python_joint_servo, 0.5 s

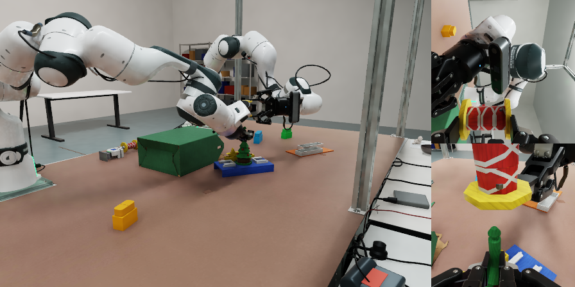R joints 1 63 53 -88 36 155 -107, 535 95 132, -14 88 -46, 99 15 0, 14. L joints -14 47 3 -85 -82 77 45, 548 119 250, -44 -90 1, -3 3 100, 60. Camera 1120 -907 397, -57 79 -24, 81 58 0
right.servo_j([0.013, 1.093, 0.919, -1.538, 0.630, 2.703, -1.870])
right.gripper.move(0.014)
left.servo_j([-0.240, 0.825, 0.060, -1.478, -1.437, 1.340, 0.786])
left.gripper.move(0.060)

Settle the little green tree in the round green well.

right.servo_j([-0.027, 1.067, 0.931, -1.578, 0.636, 2.694, -1.876])
right.gripper.move(0.040)
left.servo_j([-0.262, 0.628, 0.133, -1.686, -1.309, 1.397, 0.662])
left.gripper.move(0.020)
